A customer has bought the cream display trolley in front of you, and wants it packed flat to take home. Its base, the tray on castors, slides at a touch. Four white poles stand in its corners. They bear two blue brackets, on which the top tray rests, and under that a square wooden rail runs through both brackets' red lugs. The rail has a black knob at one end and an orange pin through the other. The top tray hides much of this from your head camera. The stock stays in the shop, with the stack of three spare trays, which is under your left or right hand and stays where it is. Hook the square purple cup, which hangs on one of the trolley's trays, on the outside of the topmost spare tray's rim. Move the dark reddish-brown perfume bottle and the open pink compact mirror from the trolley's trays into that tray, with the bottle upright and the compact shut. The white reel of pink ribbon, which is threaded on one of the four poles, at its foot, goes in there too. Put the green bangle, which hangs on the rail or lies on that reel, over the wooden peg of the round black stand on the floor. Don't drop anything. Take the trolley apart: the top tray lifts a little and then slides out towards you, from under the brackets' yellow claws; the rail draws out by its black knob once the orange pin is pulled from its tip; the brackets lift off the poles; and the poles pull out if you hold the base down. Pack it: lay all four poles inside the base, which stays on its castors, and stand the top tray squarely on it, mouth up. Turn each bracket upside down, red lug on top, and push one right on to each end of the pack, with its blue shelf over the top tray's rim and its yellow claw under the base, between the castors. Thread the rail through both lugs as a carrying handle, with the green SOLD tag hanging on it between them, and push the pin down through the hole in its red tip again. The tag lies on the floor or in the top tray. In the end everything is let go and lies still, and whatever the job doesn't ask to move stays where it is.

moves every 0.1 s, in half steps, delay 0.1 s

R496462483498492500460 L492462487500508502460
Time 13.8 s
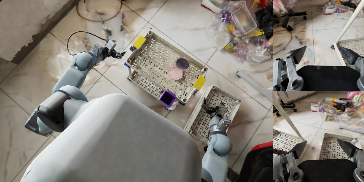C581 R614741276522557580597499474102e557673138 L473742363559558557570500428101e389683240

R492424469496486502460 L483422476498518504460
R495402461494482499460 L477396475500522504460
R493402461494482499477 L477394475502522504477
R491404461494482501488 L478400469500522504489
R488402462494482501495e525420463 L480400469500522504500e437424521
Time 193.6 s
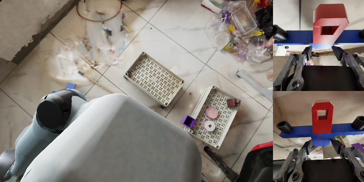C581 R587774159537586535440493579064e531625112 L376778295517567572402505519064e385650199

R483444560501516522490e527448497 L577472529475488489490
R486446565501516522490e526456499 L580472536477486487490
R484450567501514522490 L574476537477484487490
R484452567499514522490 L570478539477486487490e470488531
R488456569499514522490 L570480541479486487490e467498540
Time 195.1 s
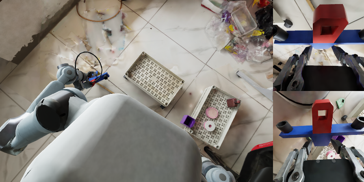C581 R574747204492596525491474596064e552626115 L422771318520596520411526463064e375662227

R495478578502512520490 L563502548477488489490e475512622
R493482578502512520490 L555504541477490493490
R495486572500514520490 L560506537475488489490
R493488574499514522490 L561506542475488489490e514522602
R493490574501512522490 L557506545477488491490e516516605
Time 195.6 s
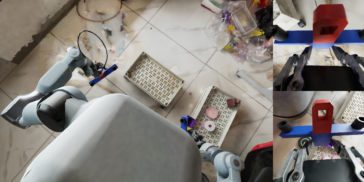C581 R572743222476593527509474596064e570635122 L438772327529596501419525448064e376670251

R497494572502512520490 L555506541477490493490
R498496570499514522490 L560508537477488493490
R497500572499514524490 L559506543479488493490
R499504572499514522490 L561506542479488491490e540512587
R502512571499516522490 L564508540477488491490e539504591
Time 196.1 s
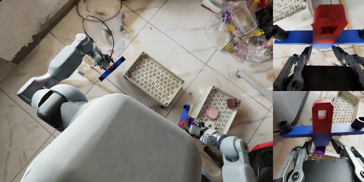C581 R570741241461586532526478594064e586641135 L453772336536592484426518435064e384677273

R501514573501516524490 L555508541476490495490
R504522571501516526490 L558508537478490495490
R505526571501516526490 L564508538479488493490e558508571
R510534568501514524490 L564508536479488493490e557498575
R510540564501514522490 L556508539480490498490
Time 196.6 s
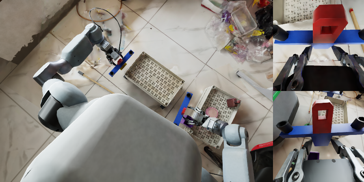C581 R570746258447576538543485589064e589658147 L469774345544585470433509426064e397680291

R511548558500514520490 L560508535480490498490
R512552552500514520490 L567508532480490496490
R515558544500514518490 L540504523488492497490e538484549
R516562536500512516490 L513500512e498474532
R512558532500510514490e498534552 L488504503
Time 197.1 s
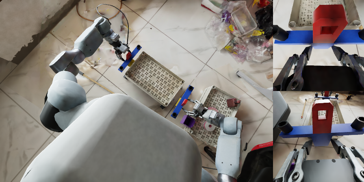C581 R572759271440566545555493583064e584675160 L483775351550578462439501421064e412681304

R510538521501506510490e506516535 L496504500
R510532513499504506490 L502500500
R507532513499504506490 Le490482515
R505530513499504506490 Le488478519
R505526509499504506490 L496502502
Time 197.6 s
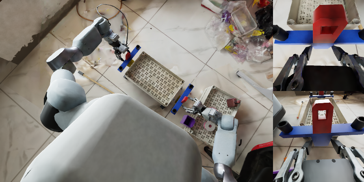C581 R574768276437561548559497581064e583681169 L482775351549578462439500421064e410678306

R505520507
R503516506500502504490
R501512506 Le494484513
R501512506502502502490 Le494482515
R501512506 L494500501
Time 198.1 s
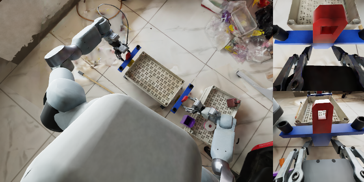C581 R576773277437559549561499579064e583683174 L482775351549578462439500421064e408675309

R502512504500502504490e509498511
R502506504e511494507
hold
hold
hold
